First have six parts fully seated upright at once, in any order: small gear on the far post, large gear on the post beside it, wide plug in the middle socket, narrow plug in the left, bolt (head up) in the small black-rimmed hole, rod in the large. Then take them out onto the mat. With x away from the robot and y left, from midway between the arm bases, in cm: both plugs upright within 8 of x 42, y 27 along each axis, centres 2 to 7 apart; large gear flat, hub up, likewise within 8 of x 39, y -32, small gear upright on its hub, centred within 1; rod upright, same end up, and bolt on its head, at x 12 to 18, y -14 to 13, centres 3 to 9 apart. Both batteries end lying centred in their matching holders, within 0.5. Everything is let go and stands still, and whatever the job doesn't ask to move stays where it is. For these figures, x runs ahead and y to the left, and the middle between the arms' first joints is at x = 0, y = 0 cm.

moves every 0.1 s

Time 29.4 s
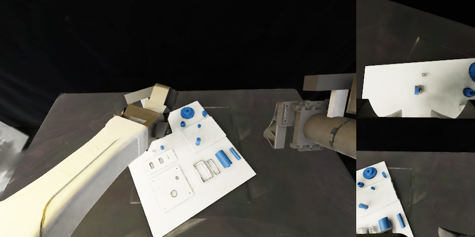C556 R566587292495568573600501506075 L479618310476579557592500539047

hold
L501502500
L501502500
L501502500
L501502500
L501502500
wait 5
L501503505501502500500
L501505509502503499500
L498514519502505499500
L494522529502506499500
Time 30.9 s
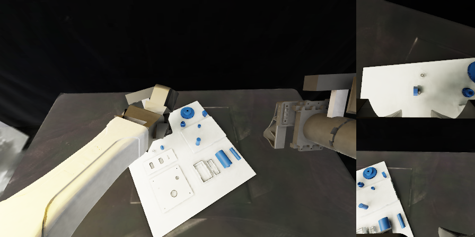C556 R566587292495568573600501506075 L479619311477578558593499537047

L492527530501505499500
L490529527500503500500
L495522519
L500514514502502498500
